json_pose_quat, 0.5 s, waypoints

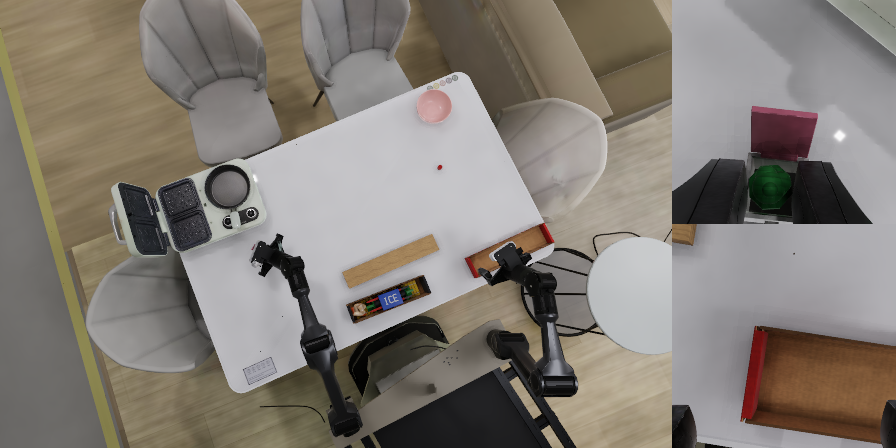R 254 -349 162, 37 7 -93, 17 -99 0, 75. L 620 337 38, 53 45 -72, 65 -76 1, 16. Camera 401 135 1497, 13 -5 -99, -42 -91 -1
{"right": {"position": [0.254, -0.349, 0.162], "rotation": [0.017, -0.978, -0.084, -0.191], "gripper": 0.075}, "left": {"position": [0.620, 0.337, 0.038], "rotation": [0.126, -0.870, -0.322, -0.352], "gripper": 0.016}}

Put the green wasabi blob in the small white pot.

{"right": {"position": [0.254, -0.350, 0.161], "rotation": [0.017, -0.978, -0.084, -0.190], "gripper": 0.076}, "left": {"rotation": [0.125, -0.871, -0.322, -0.350], "gripper": 0.031}}
